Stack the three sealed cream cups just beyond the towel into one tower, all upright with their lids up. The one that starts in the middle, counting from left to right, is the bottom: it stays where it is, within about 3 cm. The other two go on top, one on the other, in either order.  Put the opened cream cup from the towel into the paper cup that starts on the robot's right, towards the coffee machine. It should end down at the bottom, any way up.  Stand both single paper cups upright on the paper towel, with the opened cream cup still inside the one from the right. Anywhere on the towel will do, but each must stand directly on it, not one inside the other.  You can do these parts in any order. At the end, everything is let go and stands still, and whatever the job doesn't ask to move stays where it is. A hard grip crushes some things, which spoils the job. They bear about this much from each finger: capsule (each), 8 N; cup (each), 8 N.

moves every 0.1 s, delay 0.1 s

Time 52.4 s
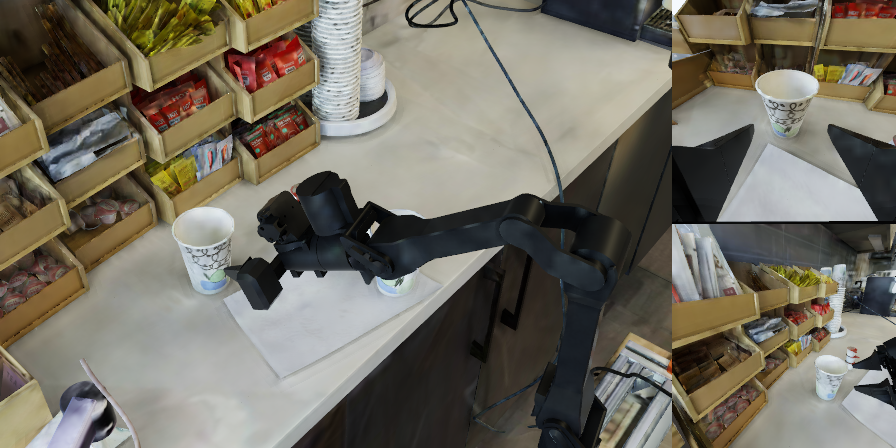C541 R462697458419542541545499589085

R463513517
R482507508
R495502502
hold
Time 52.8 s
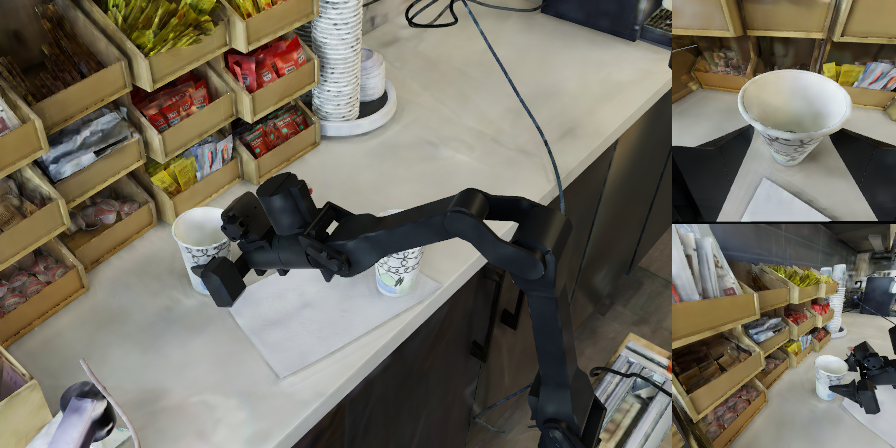C541 R452701462419542541545499589085

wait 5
R497501501
R495502503
R495502503
R496501503500499500494
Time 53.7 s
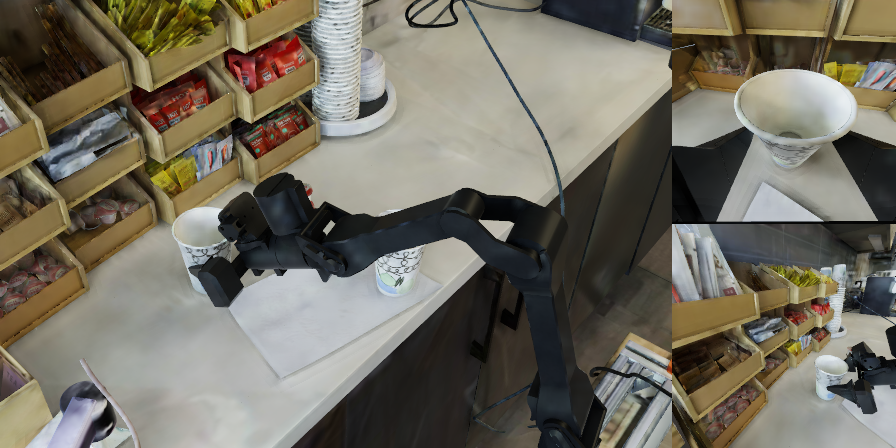C541 R451702463419543541545499589085

R495501502500499500494
R496501502
R497500501
R498499500500500501496
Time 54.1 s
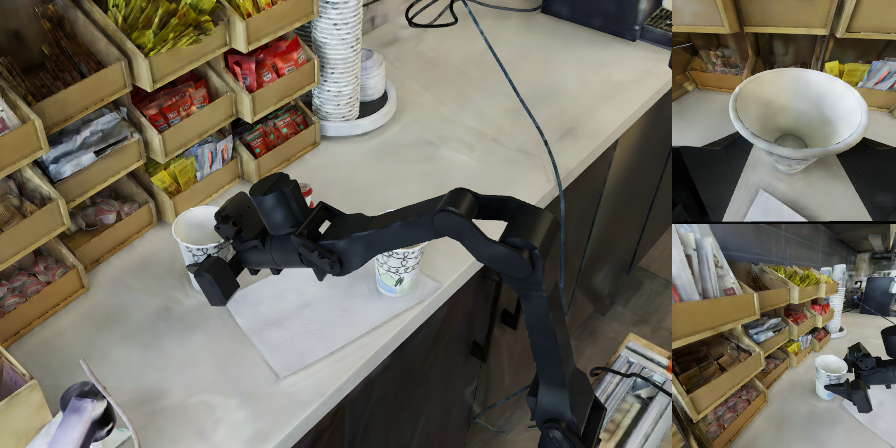C541 R449702463419543541545500589078

hold
hold
hold
hold
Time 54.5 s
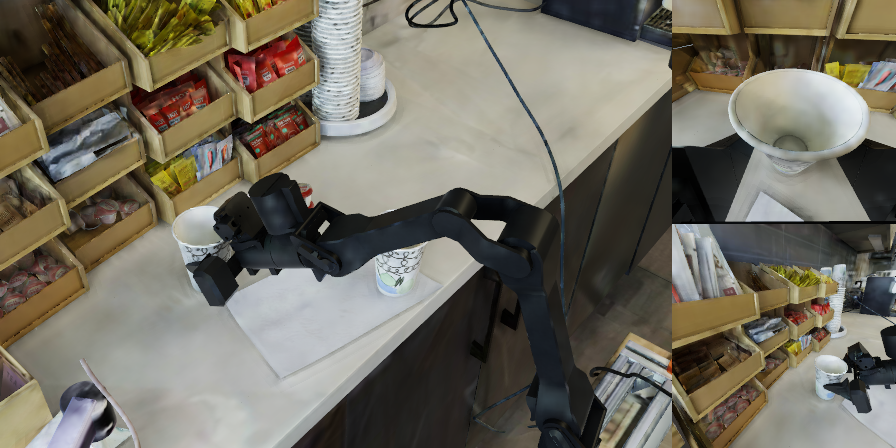C541 R449702464419542541545500589074

hold
R500497500
R500495500
R500492500
R500489501
R500489500
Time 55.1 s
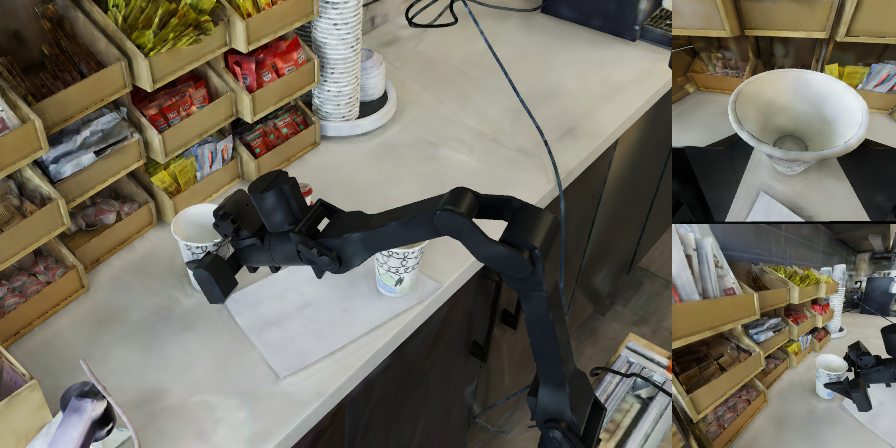C541 R449701464419543541545500589074

R499488500
R499493500
R500497500
hold
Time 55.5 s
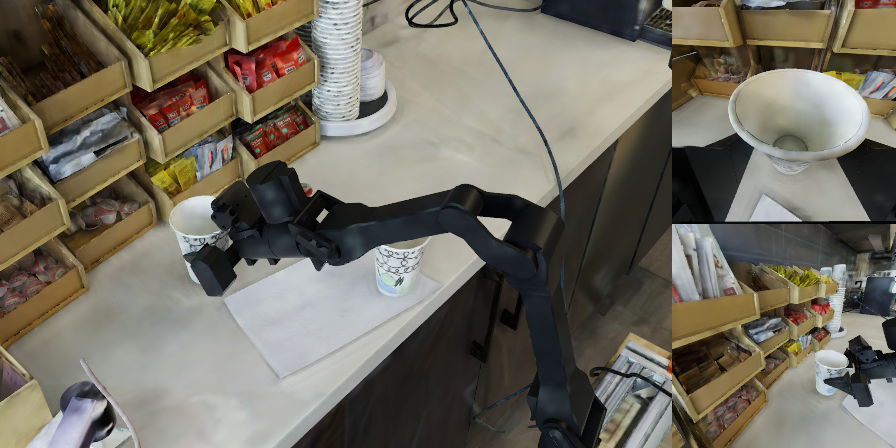C541 R449698464419542541545500589074

hold
R503498497
R512498487500502500500
R524498475500504499500
R534499466500506499500
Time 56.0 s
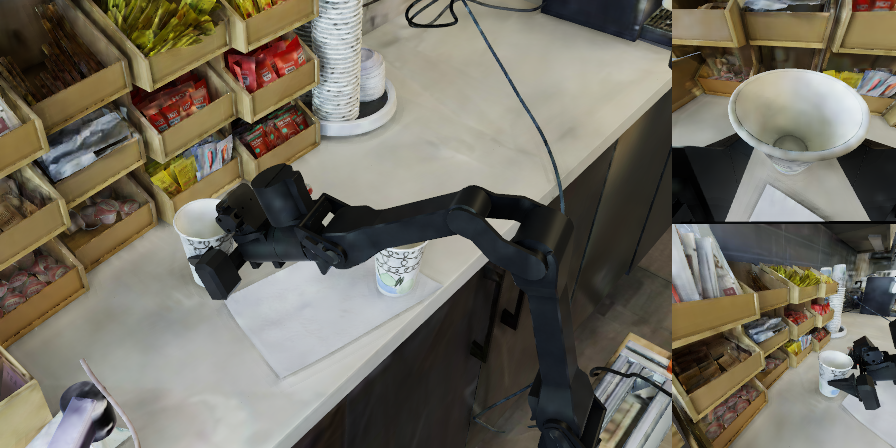C541 R454697459420543543547499588074

R542502463500507500500
R546505465500507501500
R544507471500506501500
R537508478500505500500
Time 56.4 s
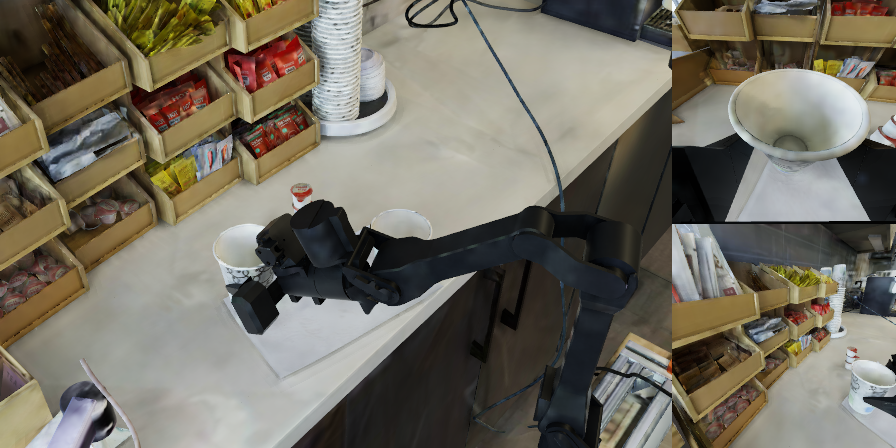C541 R469697446424542549554498584074

R524506487500503500500
R510502494
R502500499
hold
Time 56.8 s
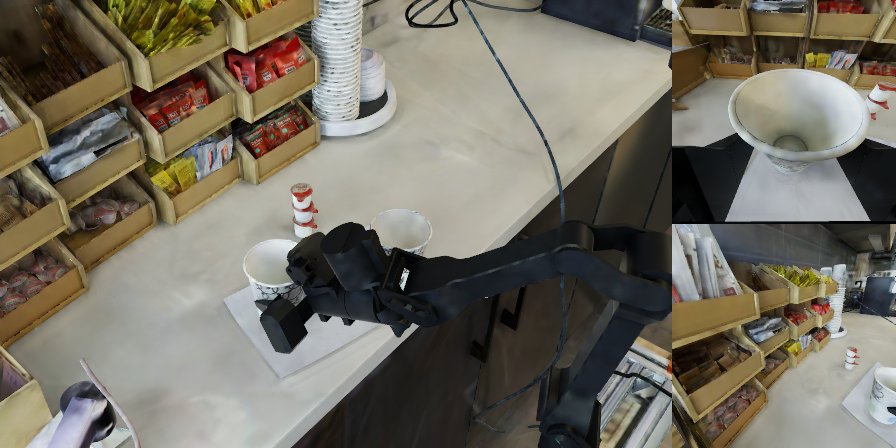C541 R477699442426542552557498582074

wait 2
R500502499
R500503500
R500505501
R500505500
R501505500
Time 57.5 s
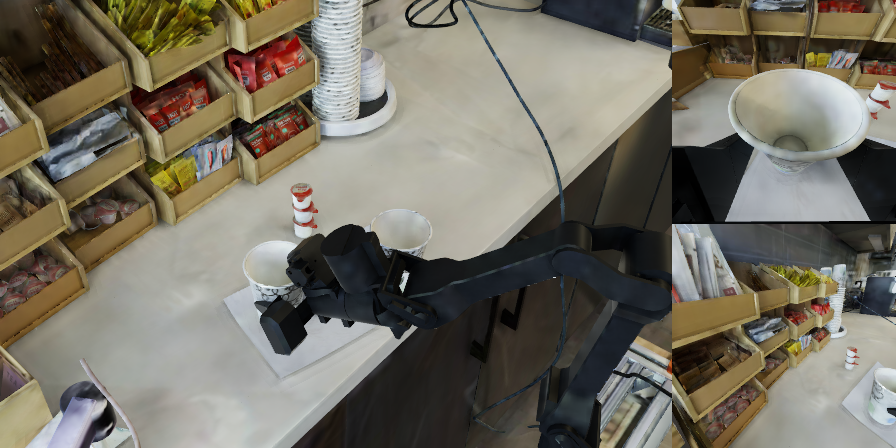C541 R477700442426541552557498582074

R500505499
R500504500
R500503501
R500503500
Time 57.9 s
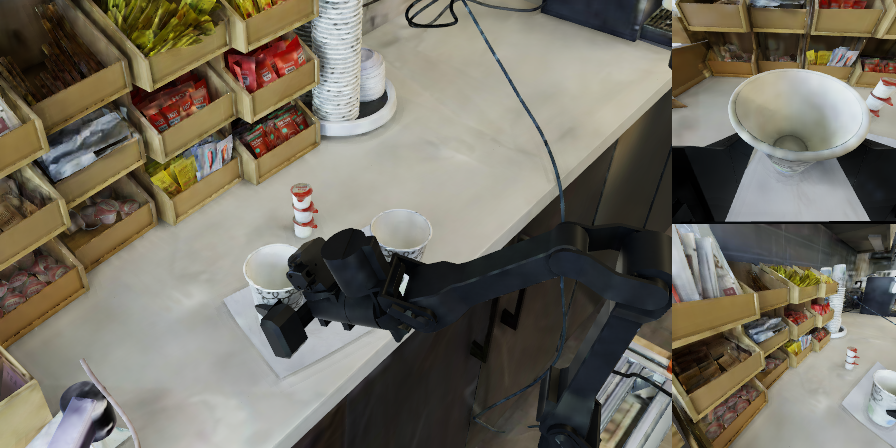C541 R477701442426541552557498582074

R500502500500500500512
R501501500500500500512
R501502500500500499506
hold
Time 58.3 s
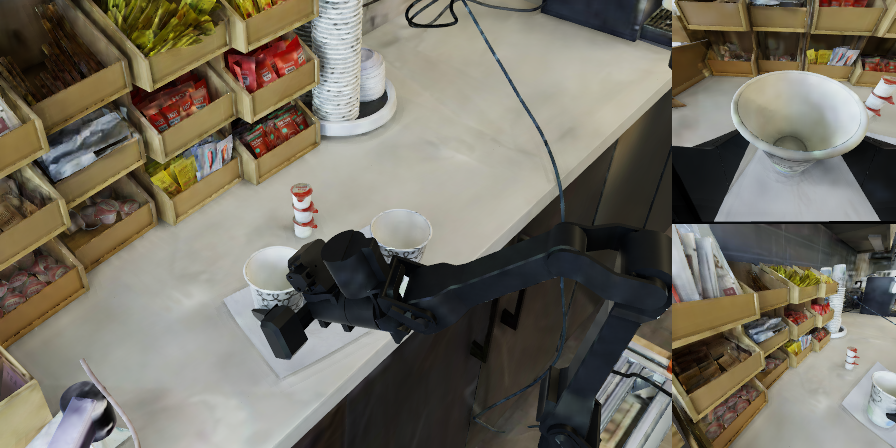C541 R477701442426542552557498582087

hold
hold
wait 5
R504497497
R514490489
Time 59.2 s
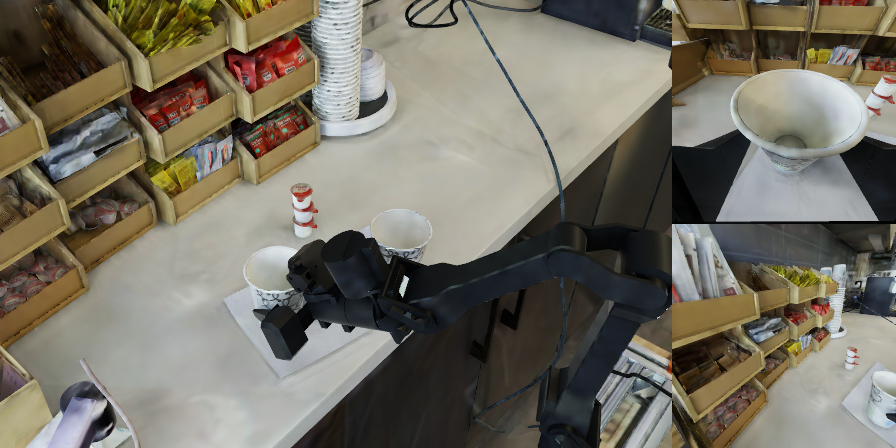C541 R478701441426542552557498582086

R525484479
R532483476
R531487479
R522492486
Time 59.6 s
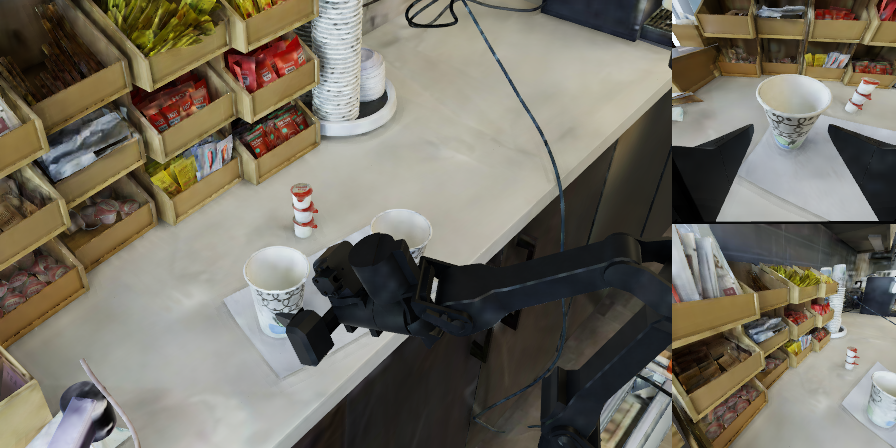C541 R489695433426542552556498583086

R510497494
R503500499
hold
hold
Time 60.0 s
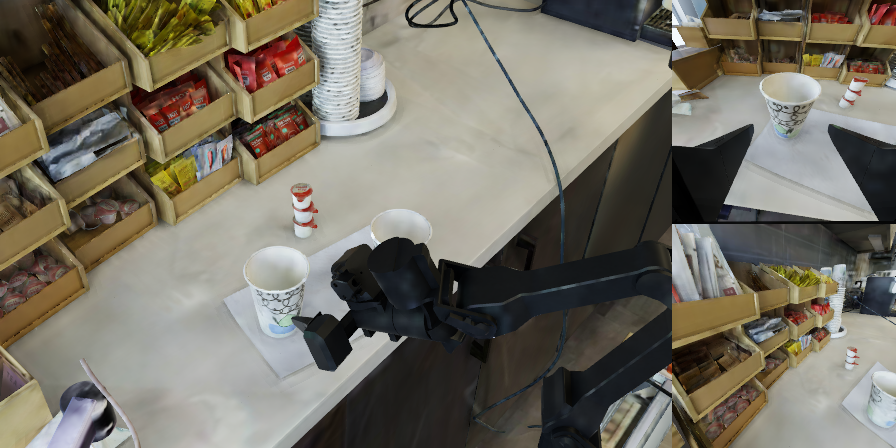C541 R491694432426542552557498582086

hold
hold
hold
hold
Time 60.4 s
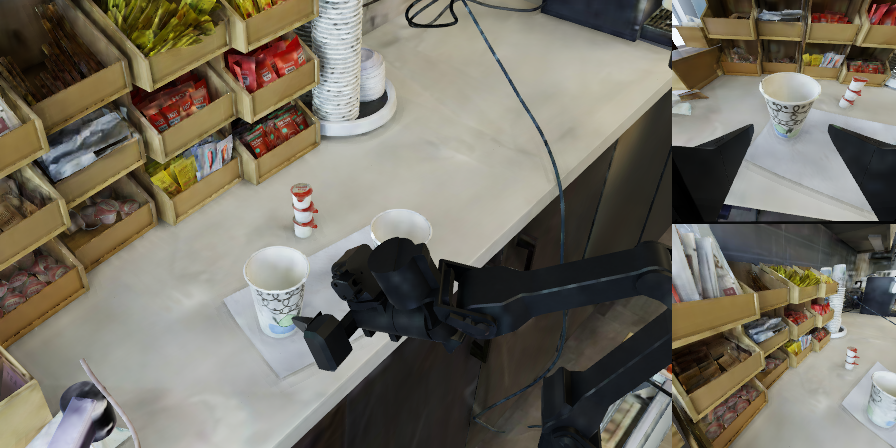C541 R491694432426542552557498582086

hold
hold
hold
hold
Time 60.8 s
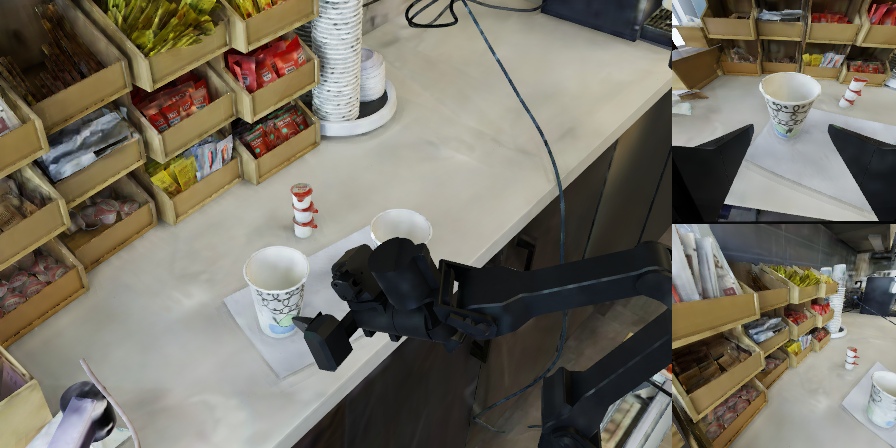C541 R491694432426542552557498582086

hold
hold
hold
hold
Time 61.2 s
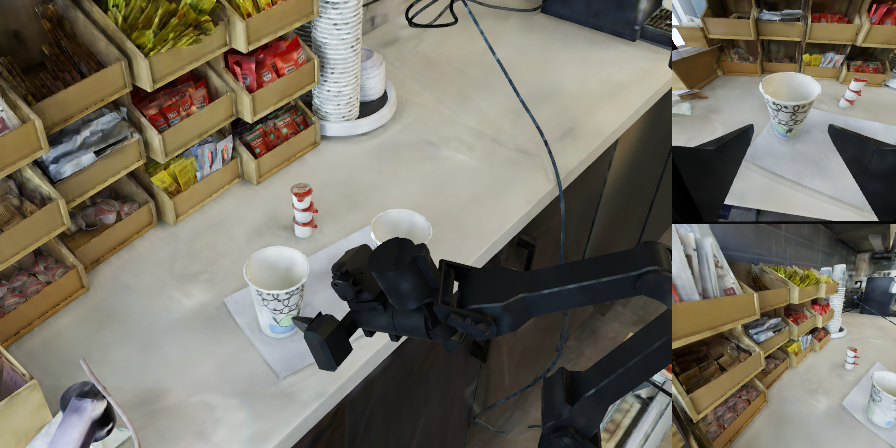C541 R491694432426542552557498582086

done
